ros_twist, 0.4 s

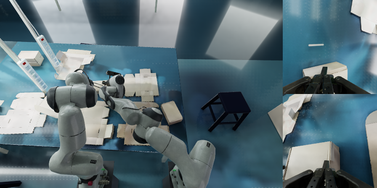R 709 300 74, 47 44 -77, 12 -89 -43, 0. L 682 485 68, 50 4 -87, 86 7 50, 0. Camera -138 -7 1170, 56 0 -83, 1 -100 1

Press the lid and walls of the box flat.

right_twist: {linear: {x: 0.000, y: 0.000, z: -0.018}, angular: {x: 0.00, y: 0.00, z: 0.00}}
right_gripper: {position: 0.000}
left_twist: {linear: {x: 0.000, y: 0.000, z: 0.000}, angular: {x: 0.00, y: 0.00, z: 0.00}}
left_gripper: {position: 0.000}
